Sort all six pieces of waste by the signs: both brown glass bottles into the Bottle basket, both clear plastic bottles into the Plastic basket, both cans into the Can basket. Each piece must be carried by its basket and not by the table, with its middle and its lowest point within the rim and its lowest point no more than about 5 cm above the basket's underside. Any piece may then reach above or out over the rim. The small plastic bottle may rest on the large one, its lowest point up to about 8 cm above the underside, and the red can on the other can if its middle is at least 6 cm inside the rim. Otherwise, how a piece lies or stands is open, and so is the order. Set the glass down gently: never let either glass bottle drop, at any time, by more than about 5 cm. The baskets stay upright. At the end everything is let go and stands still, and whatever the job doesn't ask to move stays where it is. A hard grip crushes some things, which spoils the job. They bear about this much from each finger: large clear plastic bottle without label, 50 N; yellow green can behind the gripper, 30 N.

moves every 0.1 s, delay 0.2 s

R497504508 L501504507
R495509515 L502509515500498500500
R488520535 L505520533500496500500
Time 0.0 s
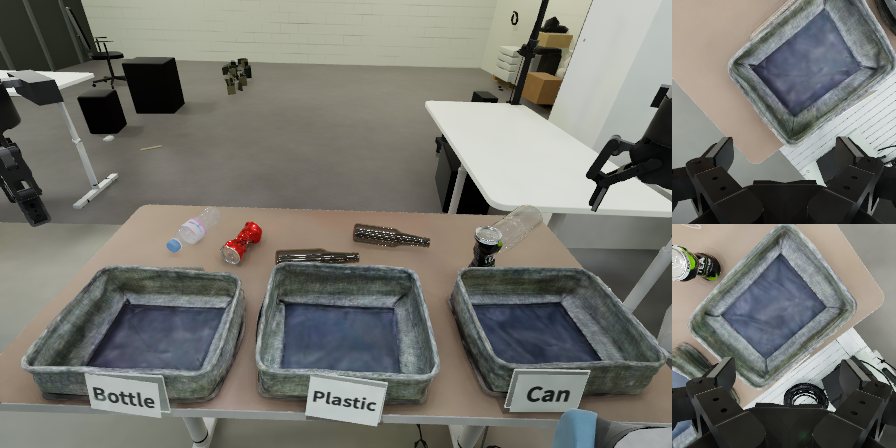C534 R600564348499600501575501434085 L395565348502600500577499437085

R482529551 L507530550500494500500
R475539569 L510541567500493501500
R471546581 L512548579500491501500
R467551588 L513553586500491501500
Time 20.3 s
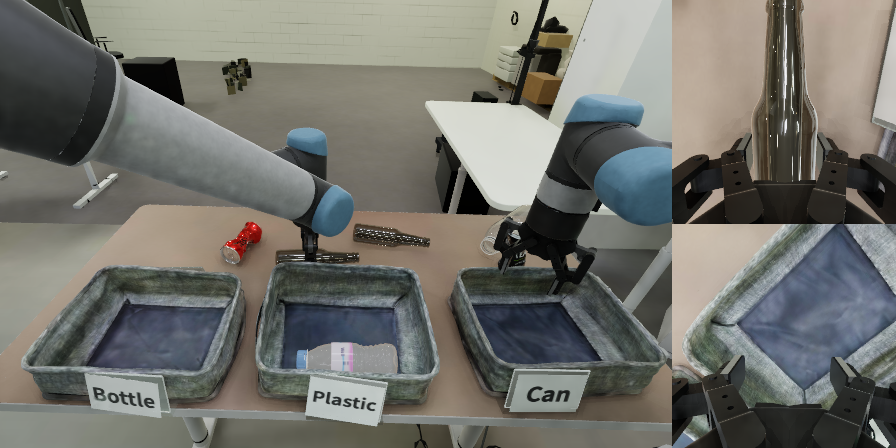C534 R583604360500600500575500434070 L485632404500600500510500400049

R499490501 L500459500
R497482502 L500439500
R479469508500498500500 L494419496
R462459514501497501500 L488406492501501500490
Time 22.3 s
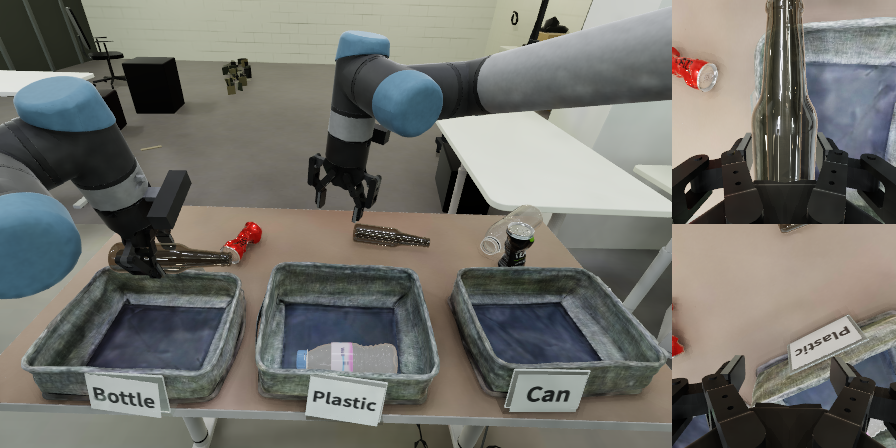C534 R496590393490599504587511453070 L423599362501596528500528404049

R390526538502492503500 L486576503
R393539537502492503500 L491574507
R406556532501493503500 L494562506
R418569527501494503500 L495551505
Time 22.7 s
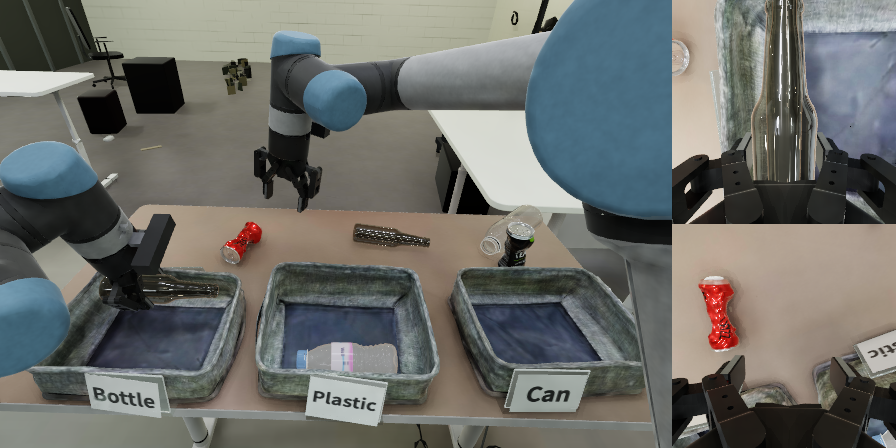C534 R468592403487599506590514460070 L417616361501595531499531405049

R438567520501495502500 L496535503
R453560515501497502500 L496522502
R470543510 L497513500
R482528506 L497507500
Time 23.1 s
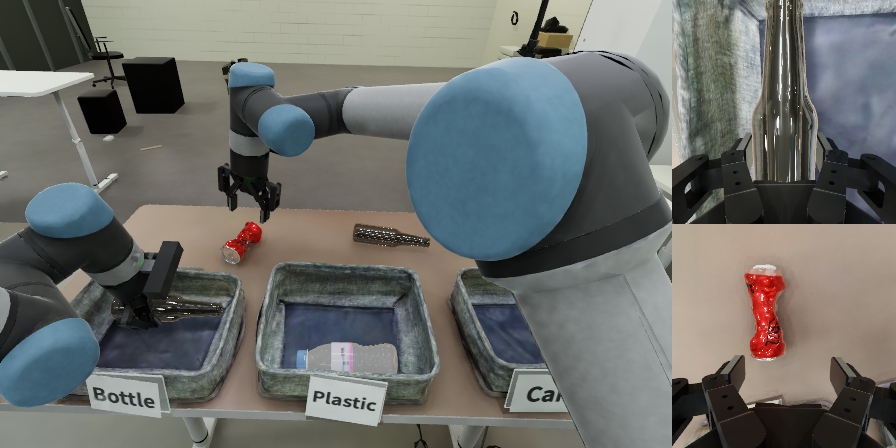C534 R448606410485599506592517465070 L416628362501595531498531405049

R490517503 L497505499
R495510501 L497503499
R497506500 L497503499
R499504500 L498502499
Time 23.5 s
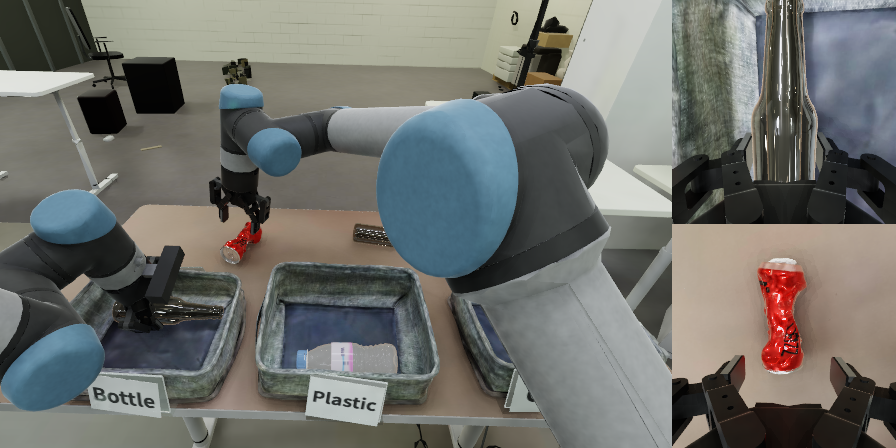C534 R443614412484598506592518466070 L416630363500595531498531405049

hold
hold
hold
hold
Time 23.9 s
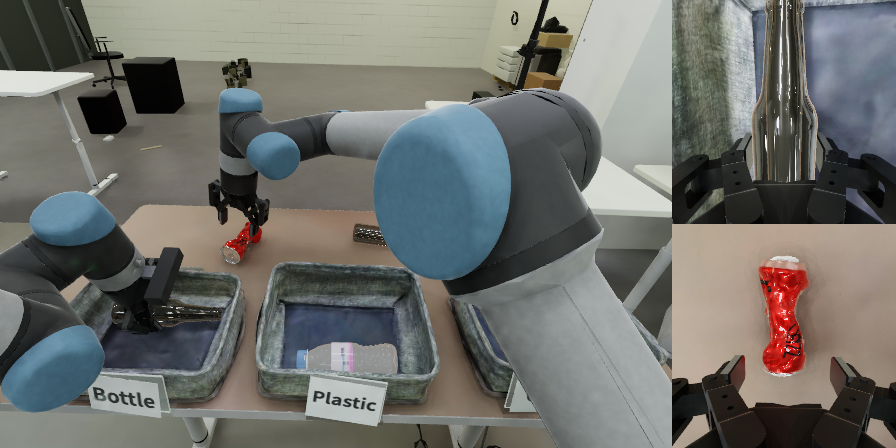C534 R442615412483598506592518466070 L415631362500595531498531405049

hold
R498506499500499500506 L501499500500500500514
R495514498500498500506 L501499500500500500512
R493523498500498500506 L501499500500500500512
R491531497500498499506 L501498501500500499512
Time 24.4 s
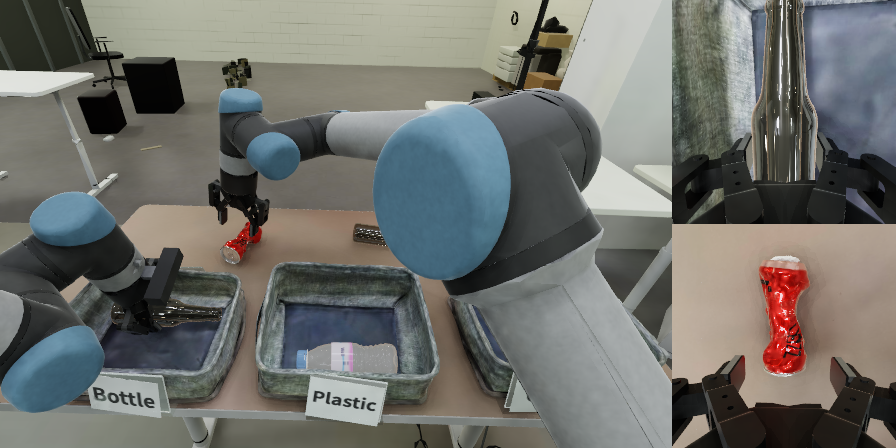C534 R442615412483598506592518466070 L415631362500595531498531405049

R491536498 L501488499500500499509
R492539499 L501477497
R493538500 L500451493
R493537501 L500428489
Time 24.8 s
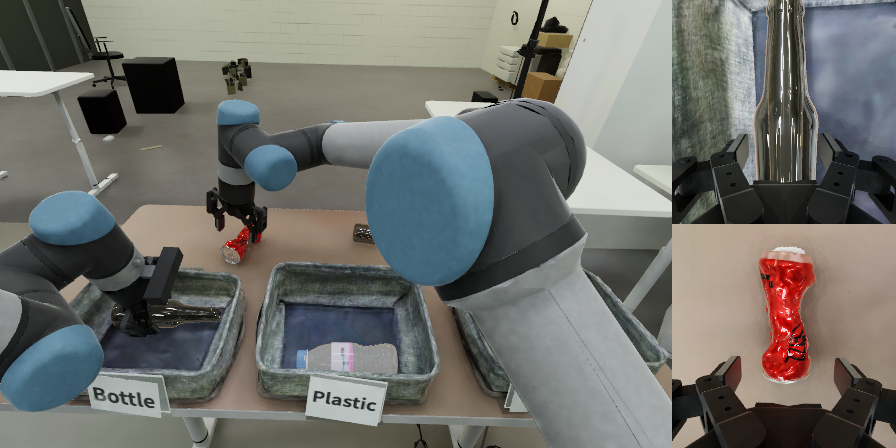C534 R440621412483598506593518467076 L415630362500595531498531405061

R495528501 L500409485
R496519501 L500396483
R498511501 L499406484
R498505501 L498419485
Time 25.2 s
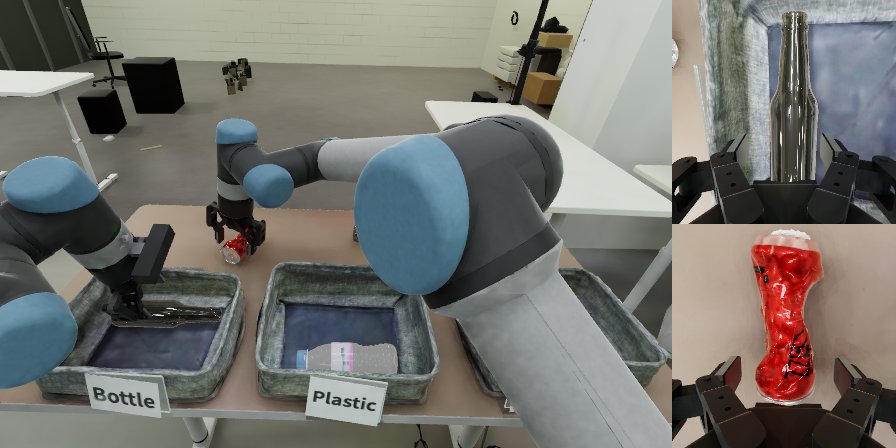C534 R439630412484598506593517468076 L416615360501595531499531405061

R499502501 L498445489
L499466493
L499482497
L500491499
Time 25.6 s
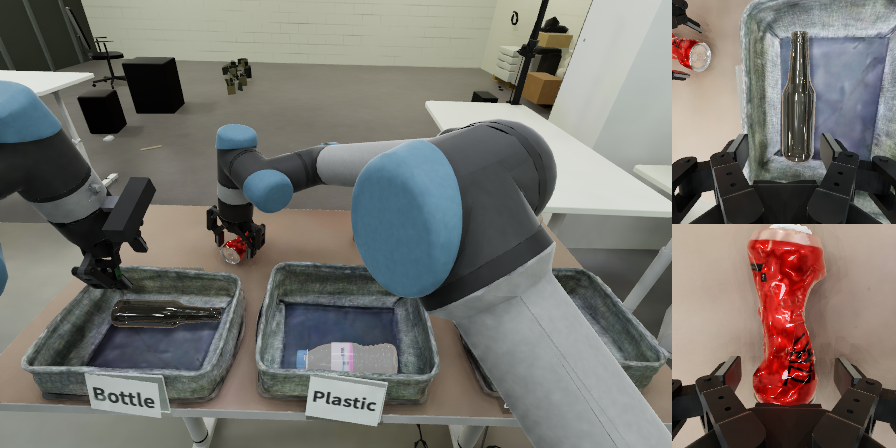C534 R438632412484599506593517468076 L415595357501595531499531405061

L500496500
L500498500
hold
hold
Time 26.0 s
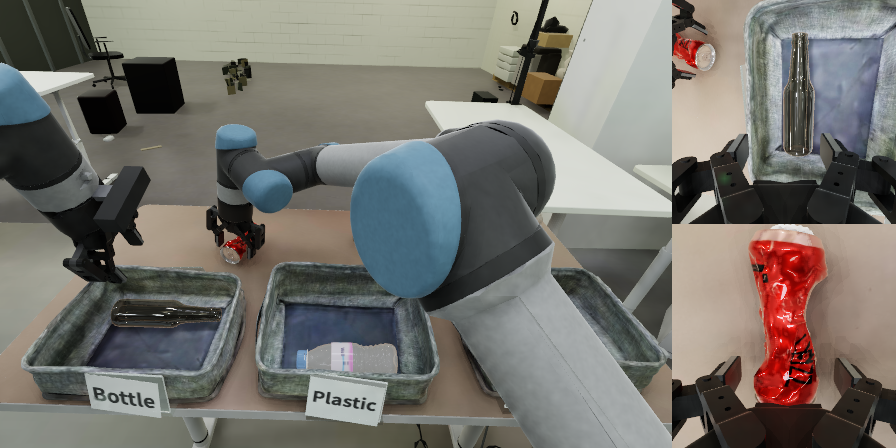C534 R438632412484599506593517468076 L415592356501595531499531405061

hold
hold
R500500500499500500460
R500500500499500500460
R500500500499500500460
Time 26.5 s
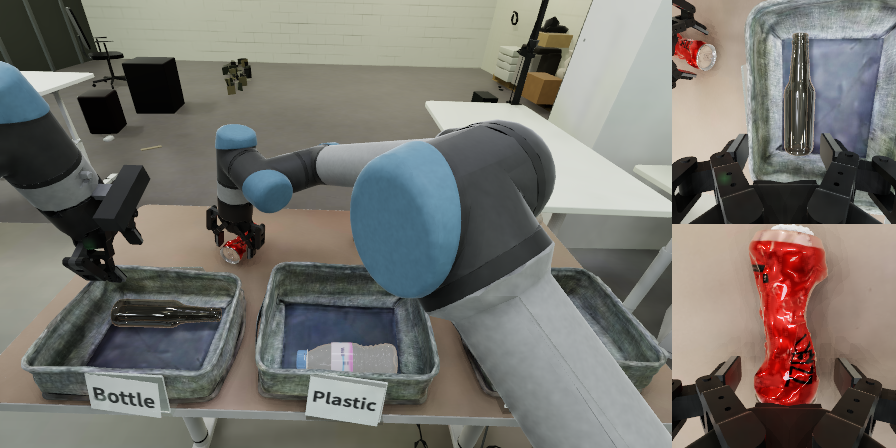C534 R438632412484599506593517468076 L415591356501595531498531405061

R500500500
R501500500500500500460
R501500500500500500460
R501491500500500500460
